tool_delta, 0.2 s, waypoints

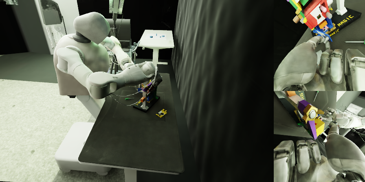R 95 584 1059, -31 82 49, -95 -29 -12, 94, tips -67 -41 197, -71 -153 196, -28 -79 96, -7 -84 89, 10 -90 78. L 22 744 1216, 54 28 -79, -40 92 5, 11, tips -39 84 190, -39 102 190, -25 77 97, -6 79 93, 13 85 83. Camera 816, 0 53 85, 100 0 0

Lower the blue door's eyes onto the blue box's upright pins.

R500500500500500500501t500500500i500500500r500500500 L500500502500500500489m500500500r500500500l500500500
